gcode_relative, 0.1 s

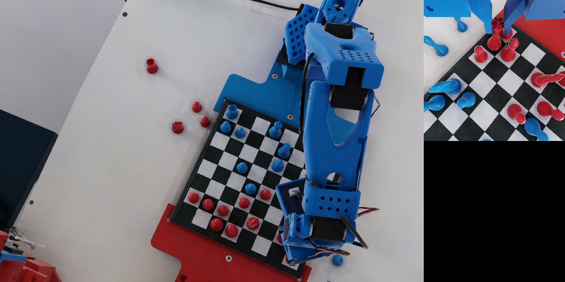R 240 80 52, 1 1 -100, 61 -79 0, 7. Camera 335 -12 725, -24 -10 -97, -40 92 0

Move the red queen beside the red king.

G91 G1 X1.0 Y0.1 Z5.9 A0.1 B-0.2 C0.0 S0.0
